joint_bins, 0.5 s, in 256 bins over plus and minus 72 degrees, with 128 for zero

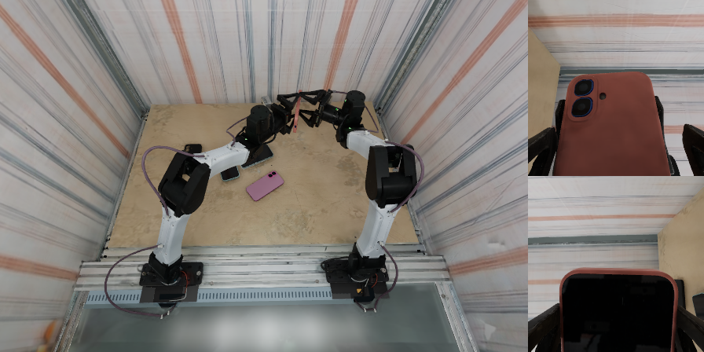R joints 3 116 79 36 -57 90, 527 -140 244, 51 86 -2, -5 0 -100, 75. L joints -38 125 93 33 8 -91, 502 -115 252, 70 -72 0, 1 2 100, 93. Camera -114 -2 849, 50 0 -87, -1 -100 0

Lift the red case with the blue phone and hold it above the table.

128 128 128 130 128 128 152 128 128 128 128 129 128 254
